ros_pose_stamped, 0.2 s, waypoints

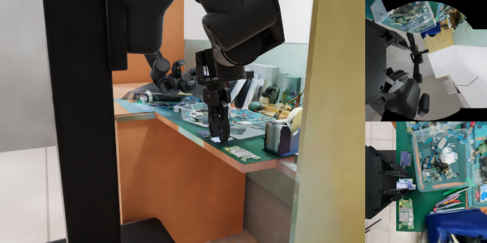R 179 -166 15, 12 1 -99, 3 -100 0, 39. L 202 137 180, -5 -94 34, -32 33 89, 83. Camera -297 -996 322, 37 89 -26, 92 -39 0
right_pose: {position: {x: 0.1787, y: -0.1664, z: 0.0149}, orientation: {x: -0.998, y: -0.014, z: -0.060, w: 0.003}}
right_gripper: {position: 0.0394}
left_pose: {position: {x: 0.2023, y: 0.1365, z: 0.1796}, orientation: {x: 0.565, y: -0.113, z: 0.120, w: 0.808}}
left_gripper: {position: 0.0832}

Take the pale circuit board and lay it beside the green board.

right_pose: {position: {x: 0.1781, y: -0.1675, z: 0.0131}, orientation: {x: -0.998, y: -0.014, z: -0.058, w: 0.002}}
right_gripper: {position: 0.0289}
left_pose: {position: {x: 0.2025, y: 0.1366, z: 0.1799}, orientation: {x: 0.565, y: -0.113, z: 0.120, w: 0.809}}
left_gripper: {position: 0.0839}
